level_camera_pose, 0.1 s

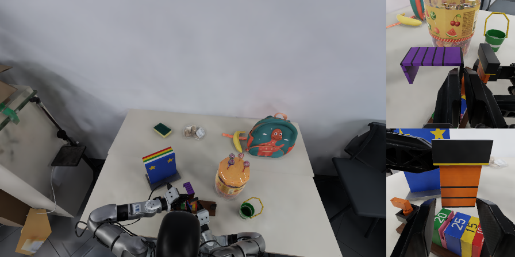R 19 919 317, -40 2 92, 91 12 39, 40. L -3 877 333, 88 29 39, 41 -1 -91, 4. Camera 1030, 2 77 64, 100 -3 0
R505730329460502592591512539040 L499719333588529539541499409004

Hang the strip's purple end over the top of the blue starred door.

R505730329460502591591512540000 L499719333588529539541499409000
